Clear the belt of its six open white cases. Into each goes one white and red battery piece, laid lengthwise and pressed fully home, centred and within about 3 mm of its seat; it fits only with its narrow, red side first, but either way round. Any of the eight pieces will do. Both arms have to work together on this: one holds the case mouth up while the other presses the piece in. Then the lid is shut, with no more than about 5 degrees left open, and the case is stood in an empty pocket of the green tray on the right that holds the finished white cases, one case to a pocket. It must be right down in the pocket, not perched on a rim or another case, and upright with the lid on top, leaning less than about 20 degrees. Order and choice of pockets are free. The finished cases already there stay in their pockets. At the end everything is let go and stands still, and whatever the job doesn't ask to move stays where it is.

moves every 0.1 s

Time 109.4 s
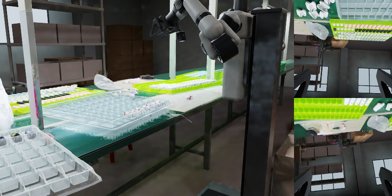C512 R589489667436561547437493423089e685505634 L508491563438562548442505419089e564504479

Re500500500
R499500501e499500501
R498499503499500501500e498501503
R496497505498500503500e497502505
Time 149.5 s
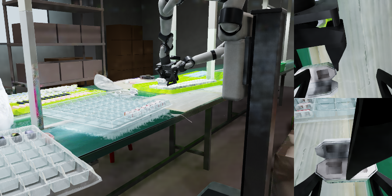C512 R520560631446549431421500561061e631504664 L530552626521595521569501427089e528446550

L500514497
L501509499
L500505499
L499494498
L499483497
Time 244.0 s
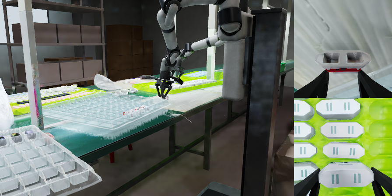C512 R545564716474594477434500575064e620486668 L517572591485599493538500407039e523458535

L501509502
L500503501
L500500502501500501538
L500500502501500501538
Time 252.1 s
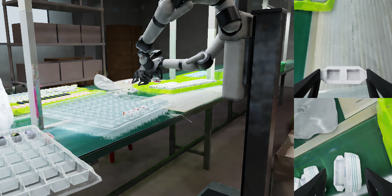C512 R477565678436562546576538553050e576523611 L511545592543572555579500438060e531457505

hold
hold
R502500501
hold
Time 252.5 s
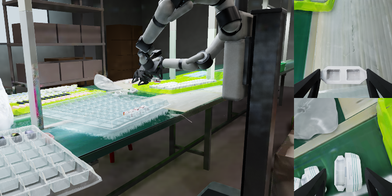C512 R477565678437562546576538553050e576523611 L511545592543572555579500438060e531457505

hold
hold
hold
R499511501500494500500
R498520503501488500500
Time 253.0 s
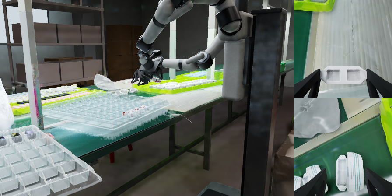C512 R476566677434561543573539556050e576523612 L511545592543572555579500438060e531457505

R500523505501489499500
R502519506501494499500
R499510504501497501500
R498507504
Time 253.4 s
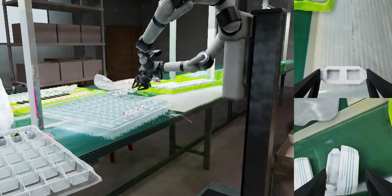C512 R476574678431562538569538562050e578523616 L511545592543572555579500438060e531457505

R500505504
R500502503
R499498503501500500460
R500498503501500500460
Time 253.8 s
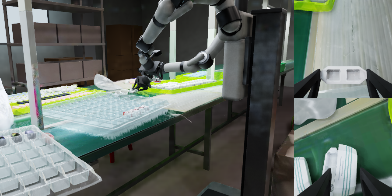C512 R476576678432562538569538562031e578523617 L511545592543572555579500438060e531457505

R500498503501500501463
R500499502500500501476
R500499503500500500476
R500499501500500500476
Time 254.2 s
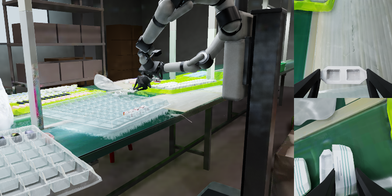C512 R476575678432562538569538562025e578523617 L511545592543572555579500438060e531457505

R500491501
R500486499
R500473499
R501468497
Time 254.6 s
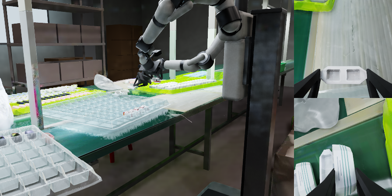C512 R477568680432562539569536563025e579524615 L511545592543572555579500438060e531457505

R503469487499496501490
R505473476499493501490
R515490460498488500490e518525478
R523503451498484498490e527530477
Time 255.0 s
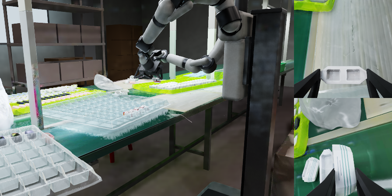C512 R479555668425560529559538572025e583530610 L511545592543572555579500438060e531457505

R527512444499482498490
R528512444499482498490
R524514452499484498490
R518516460499487499490
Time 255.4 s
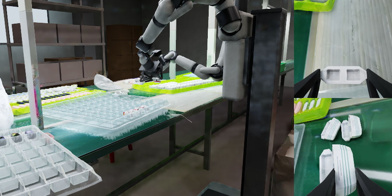C512 R488558648422561511541537583025e595540605 L511545592543572555579500438060e531457505

R512522476500492499490e519511492
R507527486499496499490e513508492
R504530495
R502531497
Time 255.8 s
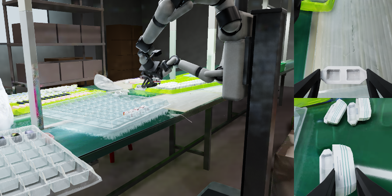C512 R490567643421561507536537586025e600543604 L511545592543572555579500438060e531457505

R502527498
R503521500
R501510499
R501505500
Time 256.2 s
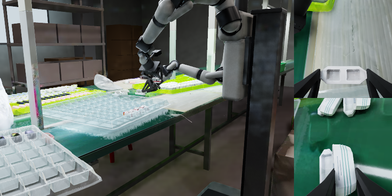C512 R490573643421561506536537585025e602544604 L511545592543572555579500438060e531457505

R501503499500500500527
R501503499500500500527
R501503499500500500525
R501503499499500499506
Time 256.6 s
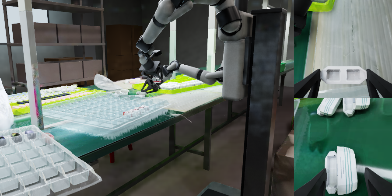C512 R491573643421561507536537585050e602544604 L511545592543572555579500438060e531457505

R500502499
hold
hold
R500489501
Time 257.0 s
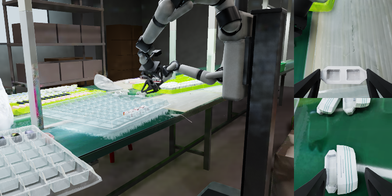C512 R491574642422562506536537585050e602544604 L511545592543572555579500438060e531457505

R500478501
R498464501501499501500
R497458501502497501500
R496468500505490497530
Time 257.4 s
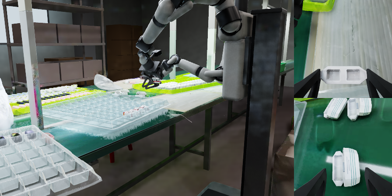C512 R492564643423564504534535587056e600542607 L511545592543572555579500438060e531457505

R496481501508483494530
R497491500510478492518
R500499501511477490500
R499499501512477490500
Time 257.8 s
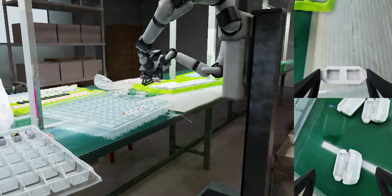C512 R491562642432573491510521597079e599536624 L511545592543572555579500438060e531457505

R499497503512477490500
R500496504512477490500
R500496506512477490500
R499496506511478490500
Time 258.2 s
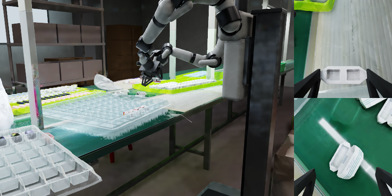C512 R491563641448584483479507598079e596521642 L511545592543572555579500438060e531457505

R499495506511478491500
R498494506512477491500
R498495507512477491500
R498494508512478491500
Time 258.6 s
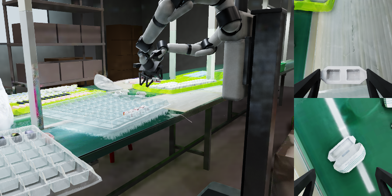C512 R492563642467592481449500586079e590503649 L511545592543572555579500438060e531457505

R497493505512478491500
R496493502512477491500
R494492498511476492500
R495493499511477492500
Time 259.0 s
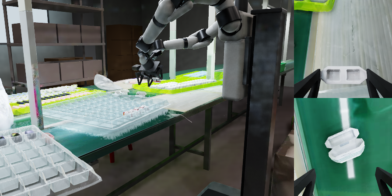C512 R492563644485598488425496566079e584490647 L511545592543572555579500438060e531457505

R496495499510477491500
R496499498509479492500
R496502497508482493500
R497512496506487495500
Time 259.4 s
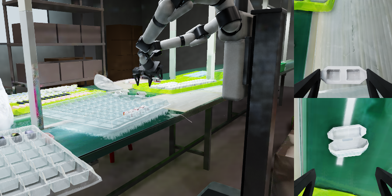C512 R492564645498600498410499544079e578486641 L511545592543572555579500438060e531457505

R498519497504492497500
R498513496501496499500
R500507494
R498500497
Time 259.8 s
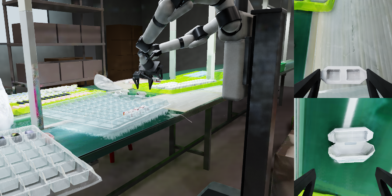C512 R492569644501600500408500539079e576487638 L511545592543572555579500438060e531457505

R498499498
R498499498
R497498497
R498499498
R498499498
hold
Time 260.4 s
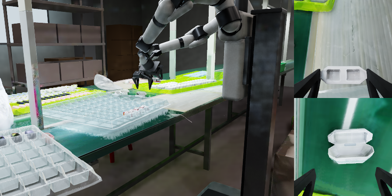C512 R492569644500600500408500539079e576487638 L511545592543572555579500438060e531457505

hold
hold
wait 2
R497506500
R494511501500499500500
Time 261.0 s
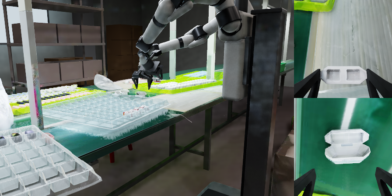C512 R491568644499600501408499539079e576487638 L511545592543572555579500438060e531457505

R494514499
R498511497499499499500
R500509496
R501508498
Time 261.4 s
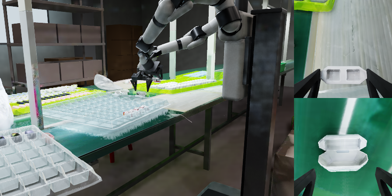C512 R489572644499600501407499537079e573488633 L511545592543572555579500438060e531457505

R502510500
R502508500
R502507499
R501508499
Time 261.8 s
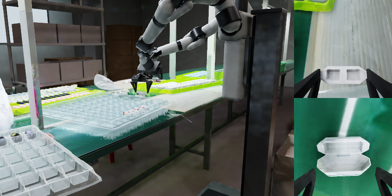C512 R489575644499600501407499537079e572489632 L511545592543572555579500438060e531457505

R501509500
R502507500
R502504498
R501502499
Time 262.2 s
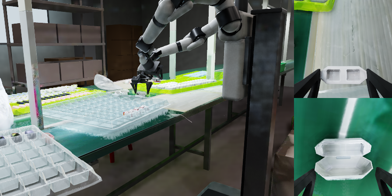C512 R489576644500600500407499537079e572490631 L511545592543572555579500438060e531457505

R501502500
R501502499
R502502499
R502502500
R502501501
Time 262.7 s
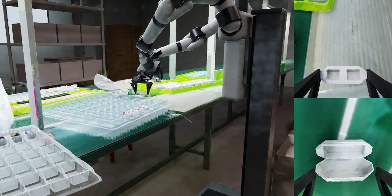C512 R489576644500600500407500537079e572490631 L511545592543572555579500438060e531457505

hold
hold
hold
hold
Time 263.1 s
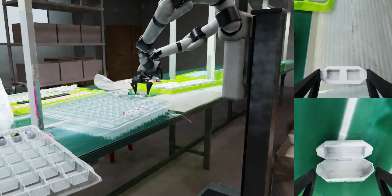C512 R489577644500600500407500537079e572490631 L511545592543572555579500438060e531457505

hold
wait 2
R501500501
R502500502
R501500502
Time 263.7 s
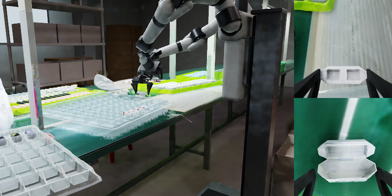C512 R490577644500600500407500537079e572490632 L511545592543572555579500438060e531457505

hold
R500500500501500500460
R500500499501499500460
R499500499500499500460
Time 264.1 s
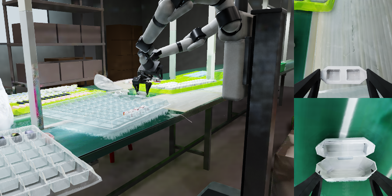C512 R490577644500600501407500537060e572490632 L511545592543572555579500438060e531457505

R499500499500500500460
R500500499500500500460
R500500500500500500460
R500491501
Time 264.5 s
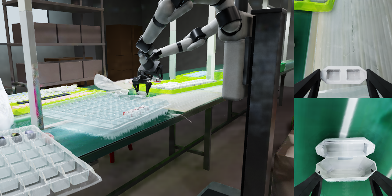C512 R490577644500600500407500537060e573490633 L511545592543572555579500438060e531457505

R500482500
R501471501499500501490
R503467503498501502490
R512476503491503506490
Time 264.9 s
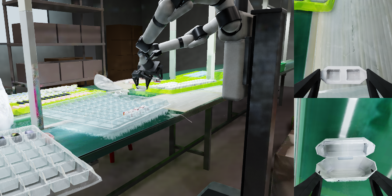C512 R490566641496600495407498537060e578487640 L511545592543572555579500438060e531457505

R519487501484505509490
R525496505481507510490
R528502505480508510490
R527502502480508510490
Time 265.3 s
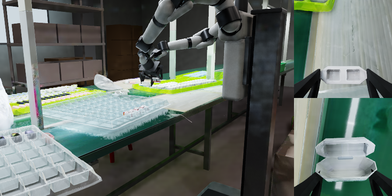C512 R497562640480593470411495545060e594491654 L511545592543572555579500438060e530457505

R526501497479507511490
R525500496479506511490 L501490523
R526501497479506511490 L502480546500499501490
R526501497479507511490 L503472564502501502490
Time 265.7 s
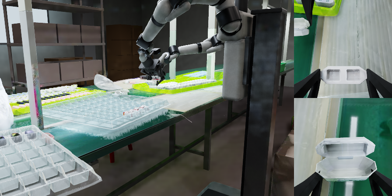C512 R505560637462576447415495553060e611499662 L511541601542572555580500440060e528457508

R526501495478507511490 L506471567503501502490
R526501495479506511490 L511484556
R526501494480506510490e536513501 L517492550
R527502490486504507490e530504501 L517503536
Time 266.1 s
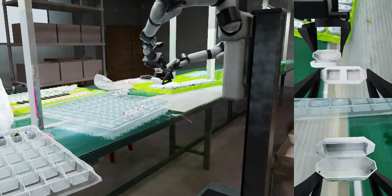C512 R514559635448552433420498560060e626505663 L516535622542571556579501439060e523459519

R527502487493502503490 L514509526
R516500489497501501490 L507517512
R506500496 L502523504
L500517500
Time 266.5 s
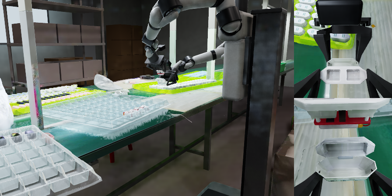C512 R520560631446549431421499561060e631504664 L518540627541571557580502439060e521462523

L501508501
L501503501
L500502501
L500503501
L500503500
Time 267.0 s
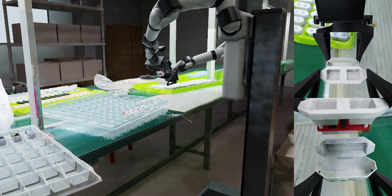C512 R520560631446548431421500562060e631504664 L518541628541571556580502439060e521463524

L500502500
hold
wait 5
L505502506500500501490
L510504512
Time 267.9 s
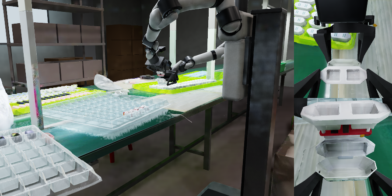C512 R520560631446548431421500562060e631504664 L519541629541571557580503440060e520464525

L512507512
L509509508500501500490
L504512503
L501513500
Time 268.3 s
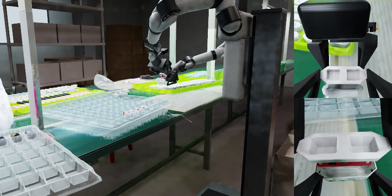C512 R520560631446548431421500562060e631504664 L522545632541571557579503439060e519466528

L499512499
L500510500
L500506501
L500505500
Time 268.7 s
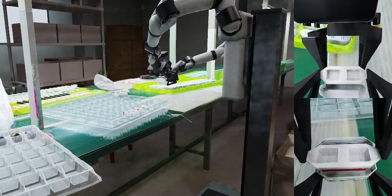C512 R520560631446548431421500562060e631504664 L522548632541572556579503439060e519469528

L500506500
L500506500
L500507500
L500506501
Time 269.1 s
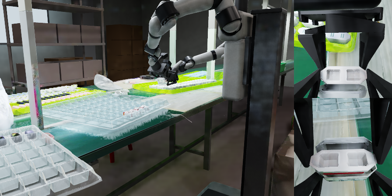C512 R520560631446548431421500562060e631504664 L522551632541572556579503439060e519470529

L500506500
L500503500
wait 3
R501500500
R502499499
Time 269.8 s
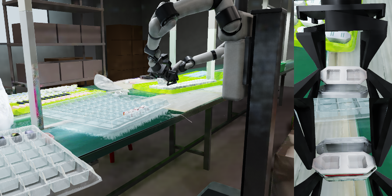C512 R520560631446548431421500562060e632504664 L522552632541571557579503439060e519471529

hold
hold
L499500499500499501517
L499500499500499500517
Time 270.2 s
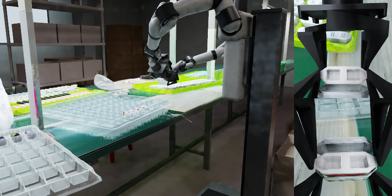C512 R520559631446548431421499562060e632504664 L522552632541571557579504439060e519471529

L501500500500500500516
hold
hold
hold
hold
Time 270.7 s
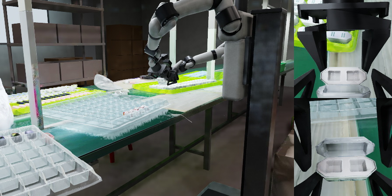C512 R520559631446548431421499562060e632504664 L522552632541571557579504439075e519471529

L500496500500500500515
L501493500500500500515
L502492500500500500509
L500491500
